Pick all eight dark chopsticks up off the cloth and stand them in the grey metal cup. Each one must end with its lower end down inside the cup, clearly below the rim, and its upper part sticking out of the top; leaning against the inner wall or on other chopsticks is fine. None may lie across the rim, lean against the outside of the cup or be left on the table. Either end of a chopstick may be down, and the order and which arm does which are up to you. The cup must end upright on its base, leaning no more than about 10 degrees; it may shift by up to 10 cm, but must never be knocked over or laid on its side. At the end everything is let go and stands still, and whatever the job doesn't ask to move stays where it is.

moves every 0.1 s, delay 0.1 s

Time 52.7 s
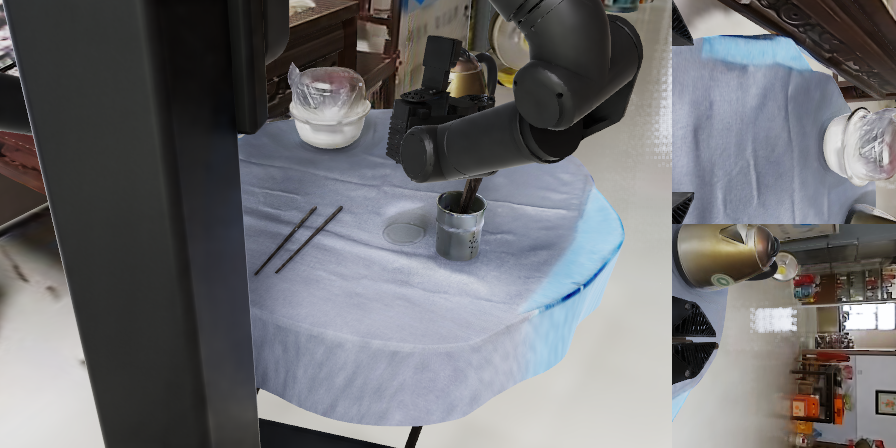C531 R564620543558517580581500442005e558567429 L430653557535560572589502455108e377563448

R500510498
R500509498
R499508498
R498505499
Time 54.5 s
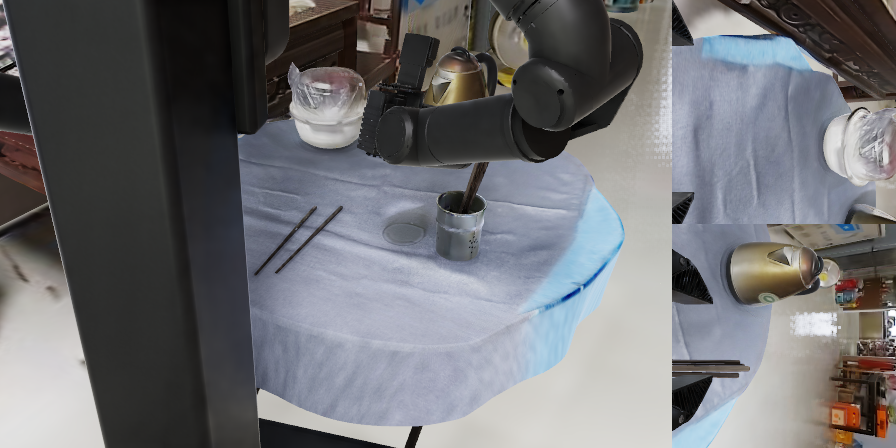C531 R551627537553536577582498444060e557566426 L430653557535560572589502455108e377563448

R467514499490498506500
R468514502491498506500e485511502
R468515504492498506500e482513503
R469516504492499506500
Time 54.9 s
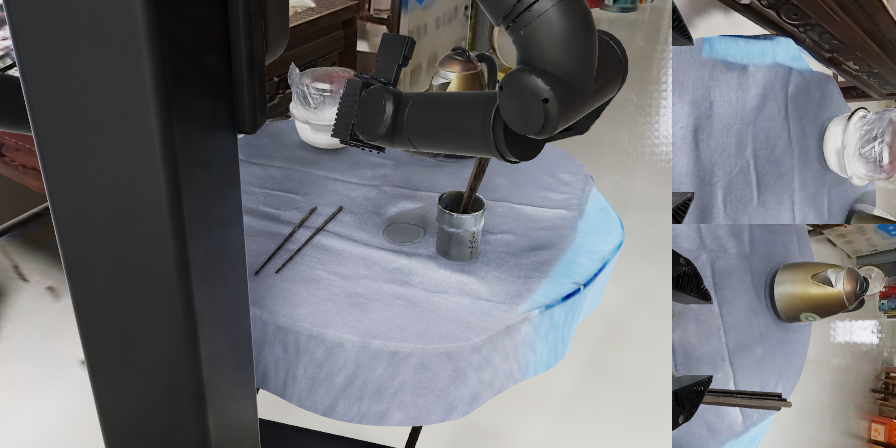C531 R538634536547551572585497447060e553569427 L430653557535560572589502455108e377563448

R481510503495500503500
R481510504495499503500
R476517504493499504500
R470520506492499505500
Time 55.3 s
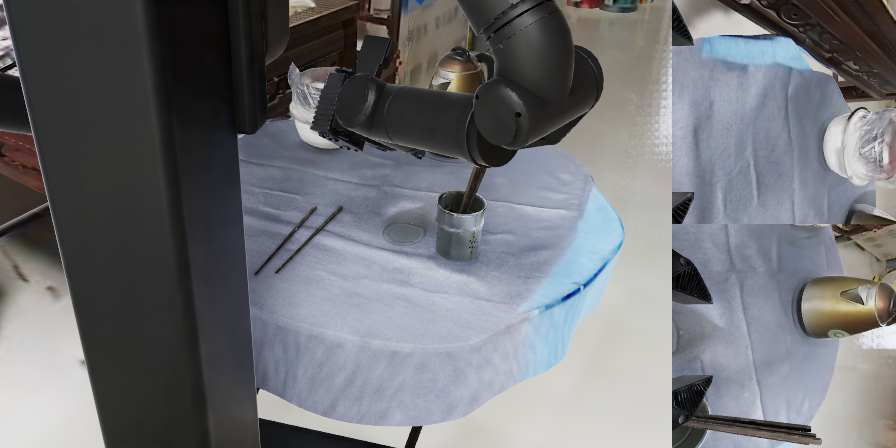C531 R529639537543560567585497448060e548573430 L430653557535560572589502455108e377563448

R482512504495499503500
R483511505496499503500
R477518505493499504500
R470522507491499505500
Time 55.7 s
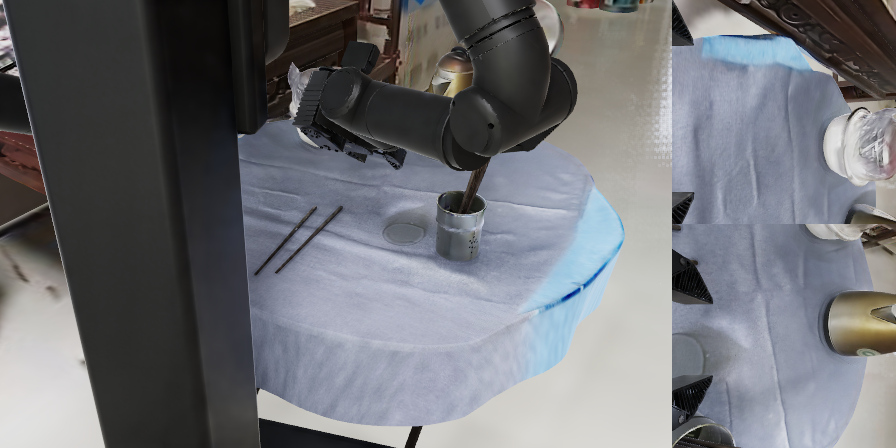C531 R519646539538568562586497450060e543578434 L430653557535560572589502455108e377563448

R483512506495500503500e483508507
R484512506496499503500e483507507
R479520505493499504500
R473524507491499505500
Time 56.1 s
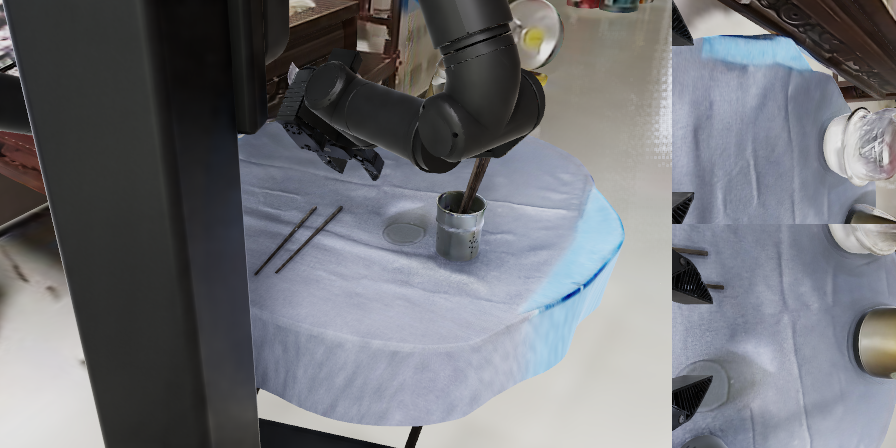C531 R511651541534575557587497451060e536581437 L430653557535560572589502455108e377563448

R485513507495500503500
R487513507495500503500
R482521507492499504500
R476524510491499505500
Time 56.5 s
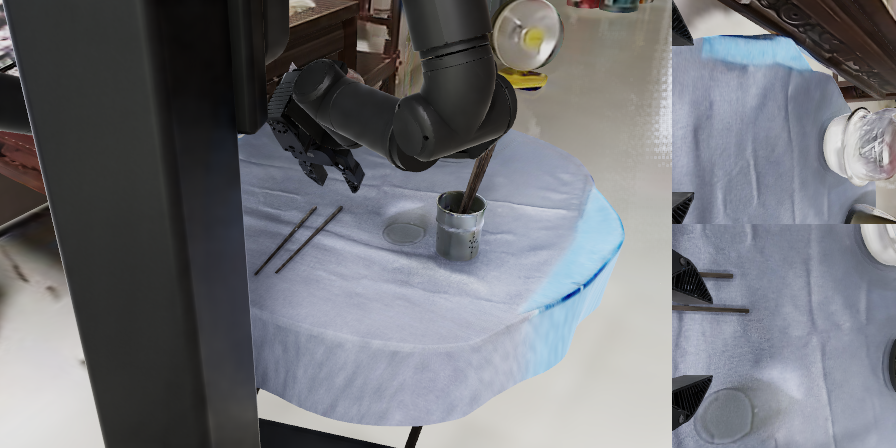C531 R501660543527583548589498454060e529584445 L430653557535560572589502455108e377563448

R487514507495500503500
R488515507494499504500e499502522
R486521505491498505500e500502528
R487519509492498504500
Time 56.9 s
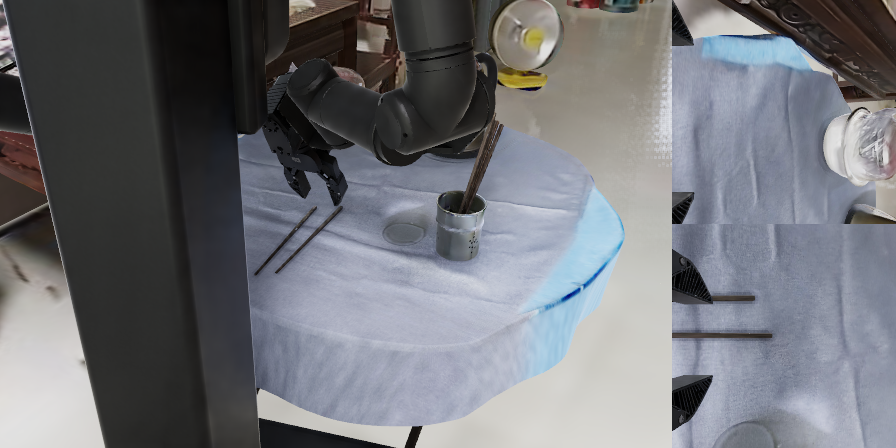C531 R495667544522589540589499455060e525586452 L430653557535560572589502455108e377563448

R489514507494499503500
R493512505495500503500
R497512504495500503500e504499519
R499511503496500502500e508498519
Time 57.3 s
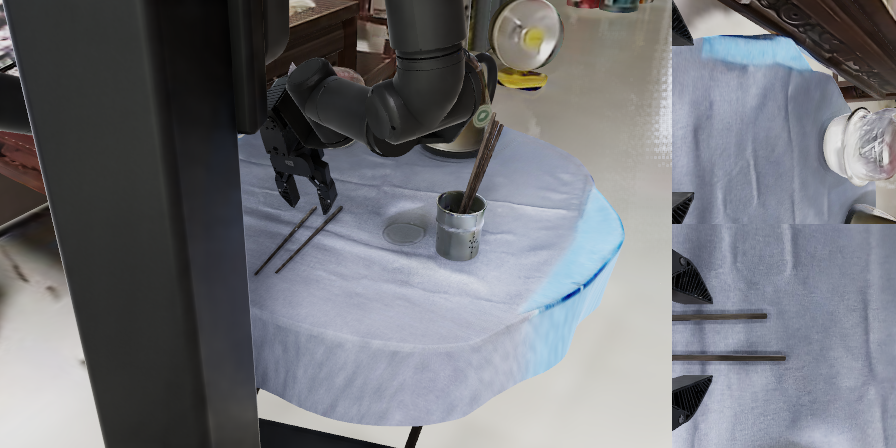C531 R489674547515594531590500457060e523586461 L430653557535560572589502455108e377563448

R501508504497499500500
R500508502497499501500
R498507502497499501500
R499507502497500501500
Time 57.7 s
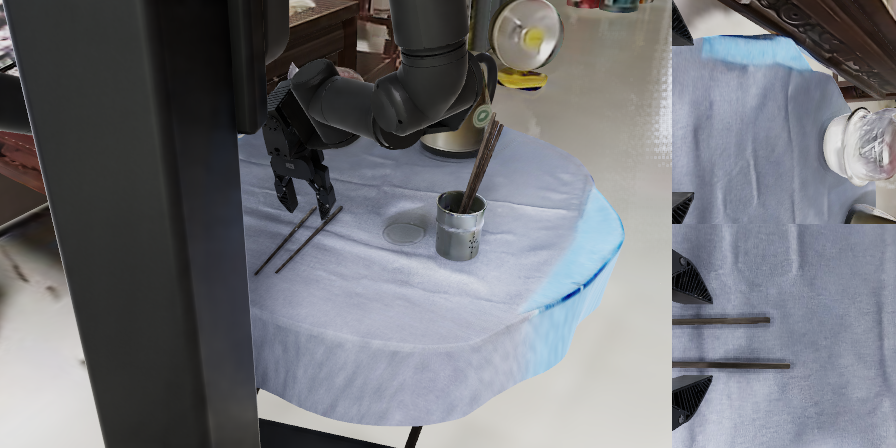C531 R488677547513596527591500458060e525586467 L430653557535560572589502455108e377563448

R499507503497500502500e507497515
R500505502e510497513
R504502502
R502501500
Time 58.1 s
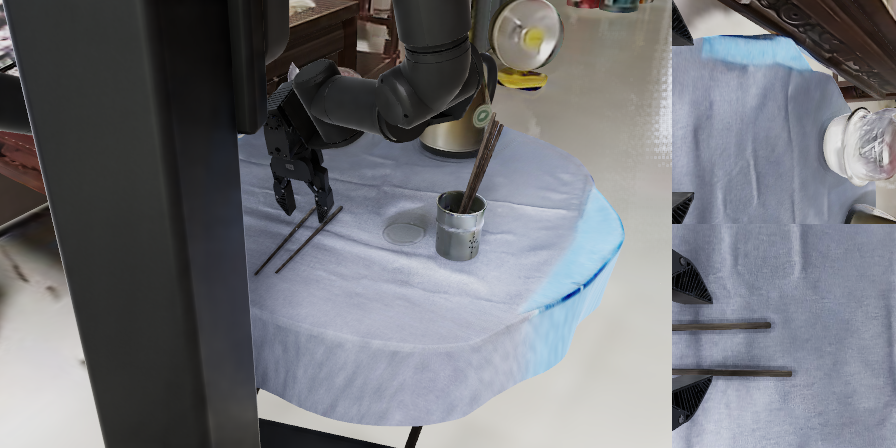C531 R487679548511597524591500458060e526585471 L430653557535560572589502455108e377563448

R502501499
R502501499
R502501499
hold
hold
